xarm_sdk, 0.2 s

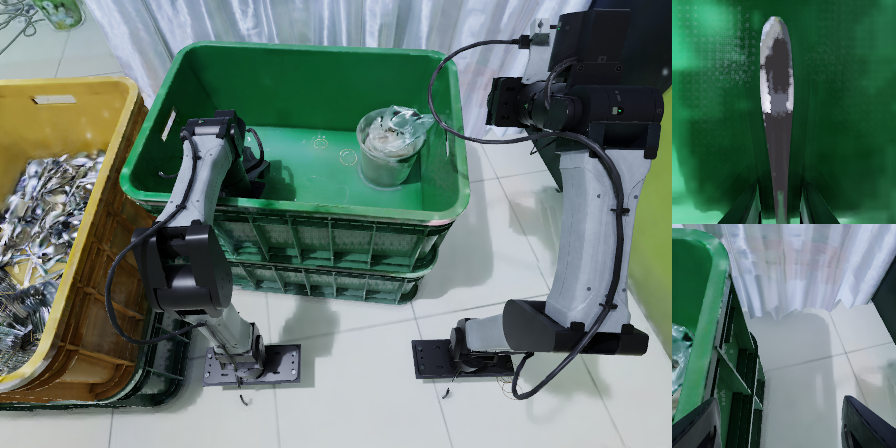R 330 -254 522, 78 -6 -62, -8 -100 0, 59. L 297 232 253, -1 0 -100, -31 -95 0, 21. Camera -120 33 941, 48 0 -87, -3 -100 -2
right.set_servo_cartesian([330.2, -253.6, 521.5, 179.8, -51.5, -4.3])
right.set_gripper_position(512)
left.set_servo_cartesian([297.1, 232.5, 253.3, 179.9, 0.7, -18.2])
left.set_gripper_position(184)

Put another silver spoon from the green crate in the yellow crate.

right.set_servo_cartesian([330.2, -253.4, 521.8, 179.8, -51.6, -4.3])
right.set_gripper_position(519)
left.set_servo_cartesian([294.5, 233.1, 244.1, 179.3, 3.0, -18.2])
left.set_gripper_position(0)
